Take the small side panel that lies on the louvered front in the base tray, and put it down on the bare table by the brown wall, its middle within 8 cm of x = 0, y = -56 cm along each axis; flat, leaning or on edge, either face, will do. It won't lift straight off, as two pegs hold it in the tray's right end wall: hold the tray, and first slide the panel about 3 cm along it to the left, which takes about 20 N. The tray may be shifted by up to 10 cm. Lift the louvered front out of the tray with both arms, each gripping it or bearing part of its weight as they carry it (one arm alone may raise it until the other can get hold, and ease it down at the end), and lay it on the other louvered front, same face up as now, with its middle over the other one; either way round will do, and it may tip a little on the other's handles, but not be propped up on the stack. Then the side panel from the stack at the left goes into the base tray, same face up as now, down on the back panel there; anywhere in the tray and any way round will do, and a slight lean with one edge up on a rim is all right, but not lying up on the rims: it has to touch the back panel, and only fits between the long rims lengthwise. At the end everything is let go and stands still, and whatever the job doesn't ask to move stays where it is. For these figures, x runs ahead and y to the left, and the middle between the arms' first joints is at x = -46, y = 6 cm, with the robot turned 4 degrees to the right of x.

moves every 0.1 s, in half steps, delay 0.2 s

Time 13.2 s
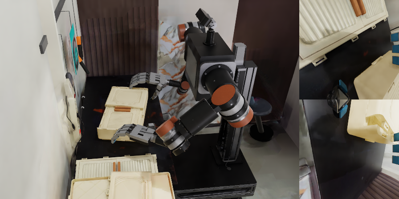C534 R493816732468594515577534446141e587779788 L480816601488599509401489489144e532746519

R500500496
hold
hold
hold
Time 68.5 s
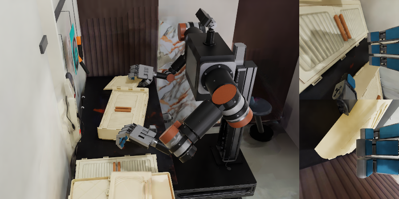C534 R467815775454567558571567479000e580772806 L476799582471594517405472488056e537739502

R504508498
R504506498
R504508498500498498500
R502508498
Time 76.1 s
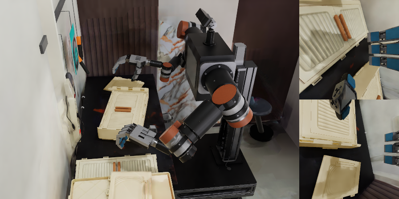C534 R460780733474595485577511437117e558778793 L476799582471594517405472488056e537739502

R499506488498500498500e493502493
R499526456497496492500e477506475
R497550413494492483500e455508453
R499564379494490477500e433506428
R503566358498490478500e421498413
R510560352504490480500e414488400
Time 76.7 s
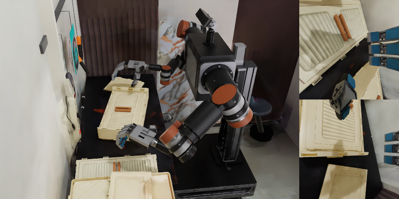C534 R460791716487597481580499440117e550779784 L476799582471594517405472488056e537739502

R511548360514490485500e414476398
R507534382519492490500e422466399
R502518410521496496500e435460409
R497504435522498502500e448460422
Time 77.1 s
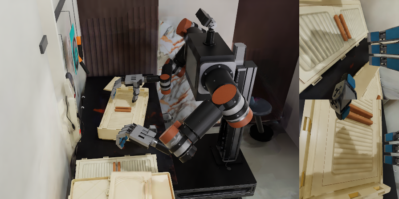C534 R462803688500599489583493445117e534775764 L476799582471594517405472488056e537739502

R492494459517500506500e464466440
R492492477510500505500e480478464
R497496492e494492485
hold
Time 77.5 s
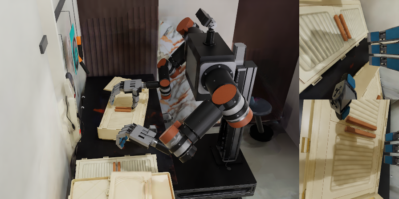C534 R461803678498600501583502445117e525769751 L476799582471594517405472488056e537739502

hold
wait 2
R500502500500500500494
R500504500500500500494
R500506500
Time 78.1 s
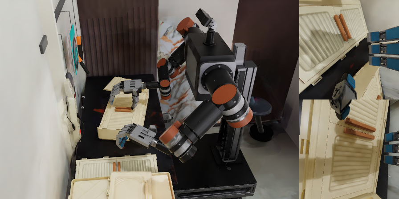C534 R461803678498600501583502445115e525768750 L476799582471594517405472488056e537739502

R500506500
R500506500
R500504500
R500504500
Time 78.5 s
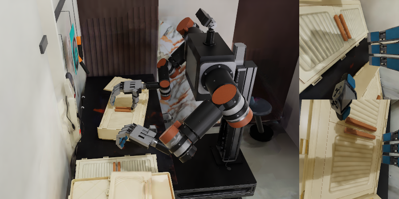C534 R461804678498600501583502445110e525768750 L476799582471594517405472488056e537739502

R500506500
R500506500
R500504500
R500504500e492494497
